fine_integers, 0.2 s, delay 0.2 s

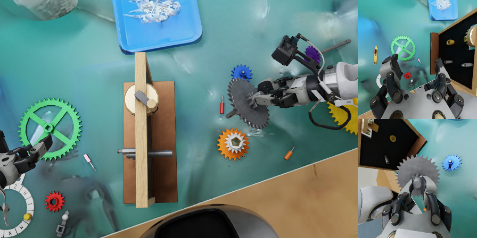R 369 -228 137, 22 78 -58, 52 -60 -61, 19. L 402 263 231, 55 -35 -76, -26 -93 25, 85. Camera 233 5 946, 17 -5 -98, -30 -96 0
36863,-22811,13671,-21898,-5028,-5596,1939,40224,26282,23115,26639,-2392,8840,8544

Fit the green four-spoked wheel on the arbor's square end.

37140,-19531,13328,-20210,-1931,-5595,0,40226,26287,23116,26631,-2402,8840,8581
